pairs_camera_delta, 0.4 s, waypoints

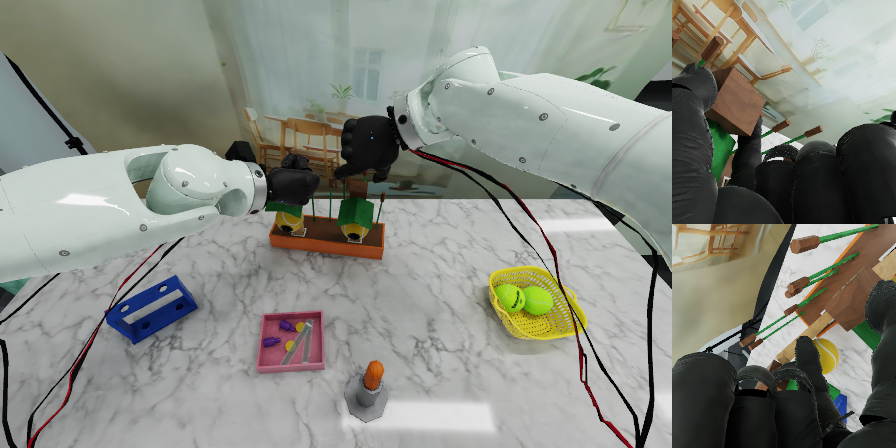R 49 -107 568, 5 45 89, 99 12 -11, 54, tips -11 -110 203, -7 -177 194, -10 -130 105, 7 -131 92, 23 -123 99. L -90 -108 569, -19 -50 84, 96 7 26, 34, tips -27 121 207, -33 171 192, -21 130 100, -12 126 85, 11 123 92. Camera 611, 0 -68 -74

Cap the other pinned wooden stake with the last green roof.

R: position x=+0 y=+0 z=+0 grip=+3 thumb thumb_x=+0 thumb_y=+0 thumb_z=+0 index index_x=+0 index_y=+0 index_z=+0 | L: position x=+0 y=+3 z=+9 rotation rx=-0.1 ry=-0.1 rz=+0.0 grip=-34 thumb thumb_x=+0 thumb_y=+0 thumb_z=+0 little little_x=+0 little_y=+0 little_z=+0
